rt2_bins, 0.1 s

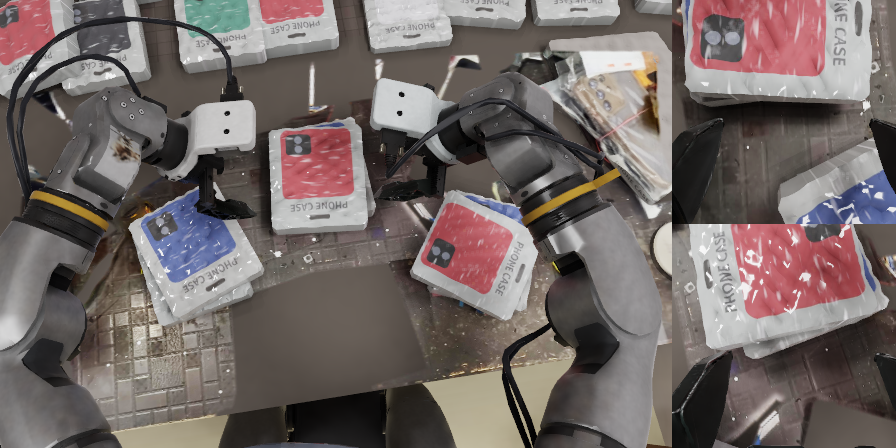R 366 -65 81, 8 56 -82, 99 -16 -1, 82. L 349 97 74, 1 -58 -81, -100 -8 4, 82. Camera 101 -3 674, 30 0 -95, -1 -100 0

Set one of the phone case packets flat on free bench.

0 128 128 128 128 128 128 0 128 128 128 128 128 128 0
